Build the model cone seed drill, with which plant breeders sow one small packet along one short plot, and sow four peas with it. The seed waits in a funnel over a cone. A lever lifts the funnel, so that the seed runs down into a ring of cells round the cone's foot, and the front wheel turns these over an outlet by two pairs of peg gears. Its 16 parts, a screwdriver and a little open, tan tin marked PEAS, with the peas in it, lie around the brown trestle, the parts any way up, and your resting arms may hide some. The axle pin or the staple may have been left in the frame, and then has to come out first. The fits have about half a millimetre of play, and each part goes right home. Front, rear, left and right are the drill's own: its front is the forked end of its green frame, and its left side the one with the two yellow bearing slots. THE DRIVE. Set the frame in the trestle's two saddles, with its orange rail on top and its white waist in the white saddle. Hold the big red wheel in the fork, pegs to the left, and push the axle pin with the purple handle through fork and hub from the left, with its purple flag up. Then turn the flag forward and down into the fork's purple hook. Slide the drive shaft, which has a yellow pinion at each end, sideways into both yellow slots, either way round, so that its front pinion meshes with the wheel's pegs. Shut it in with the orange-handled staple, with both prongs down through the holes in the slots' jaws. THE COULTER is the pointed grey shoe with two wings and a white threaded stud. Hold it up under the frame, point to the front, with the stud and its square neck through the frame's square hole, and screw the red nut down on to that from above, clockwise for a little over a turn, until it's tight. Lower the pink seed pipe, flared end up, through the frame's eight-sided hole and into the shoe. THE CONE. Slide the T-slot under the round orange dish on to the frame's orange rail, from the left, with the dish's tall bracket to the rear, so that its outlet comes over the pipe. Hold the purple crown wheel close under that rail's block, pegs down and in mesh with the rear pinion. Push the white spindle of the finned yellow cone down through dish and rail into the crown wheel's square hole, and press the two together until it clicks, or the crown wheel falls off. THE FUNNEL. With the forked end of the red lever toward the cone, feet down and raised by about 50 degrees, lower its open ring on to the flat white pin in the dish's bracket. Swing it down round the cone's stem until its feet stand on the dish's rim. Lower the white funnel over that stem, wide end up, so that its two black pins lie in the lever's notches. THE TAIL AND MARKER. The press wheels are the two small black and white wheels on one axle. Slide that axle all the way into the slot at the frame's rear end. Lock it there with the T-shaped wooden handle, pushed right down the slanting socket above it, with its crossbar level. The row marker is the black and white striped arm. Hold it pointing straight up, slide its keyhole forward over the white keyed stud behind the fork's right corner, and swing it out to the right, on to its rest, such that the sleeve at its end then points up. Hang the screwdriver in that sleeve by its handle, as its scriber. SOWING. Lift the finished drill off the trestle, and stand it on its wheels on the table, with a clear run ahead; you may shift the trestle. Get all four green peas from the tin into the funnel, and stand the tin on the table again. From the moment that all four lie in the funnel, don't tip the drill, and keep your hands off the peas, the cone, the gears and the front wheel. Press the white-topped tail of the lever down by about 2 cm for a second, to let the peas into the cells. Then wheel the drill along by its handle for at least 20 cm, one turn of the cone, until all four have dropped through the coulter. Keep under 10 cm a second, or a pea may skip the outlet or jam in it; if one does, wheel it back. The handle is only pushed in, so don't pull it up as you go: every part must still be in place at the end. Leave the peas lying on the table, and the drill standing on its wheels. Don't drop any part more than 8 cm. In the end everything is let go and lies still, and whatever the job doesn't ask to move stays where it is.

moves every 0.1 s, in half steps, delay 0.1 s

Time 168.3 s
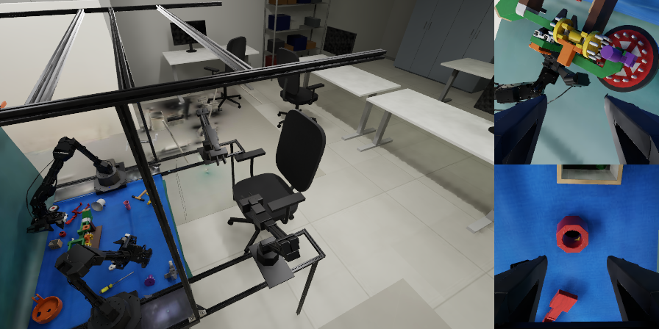C539 R240782450498600501405499470044 L340760408411528537478545413041

R503494504 L543500516539492465500
R501496503 L545500517539492465500
L548500516539492465500
L548502516537490464500
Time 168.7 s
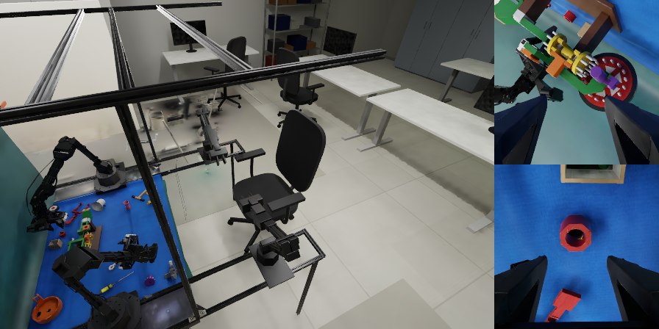C539 R240781450499600500404499471044 L346762408415537538494563423041

L550502515536490462500
L550502515536488462505
L553502514536488462505
L556500513534486461500
